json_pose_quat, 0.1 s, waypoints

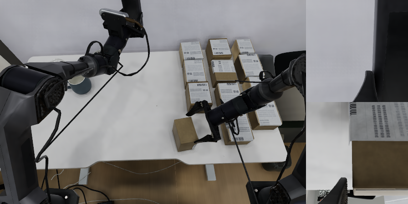R 242 -135 119, -11 70 -71, -99 -15 0, 99. L 584 72 343, 93 -37 7, -37 -93 -1, 62. Camera -1 3 770, 48 1 -88, -3 -100 -3
{"right": {"position": [0.242, -0.135, 0.119], "rotation": [0.250, -0.700, 0.603, 0.290], "gripper": 0.099}, "left": {"position": [0.584, 0.072, 0.343], "rotation": [0.135, 0.669, -0.131, 0.719], "gripper": 0.062}}

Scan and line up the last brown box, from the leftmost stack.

{"right": {"position": [0.238, -0.122, 0.099], "rotation": [0.246, -0.707, 0.593, 0.298], "gripper": 0.100}, "left": {"position": [0.583, 0.071, 0.343], "rotation": [0.137, 0.669, -0.129, 0.719], "gripper": 0.045}}
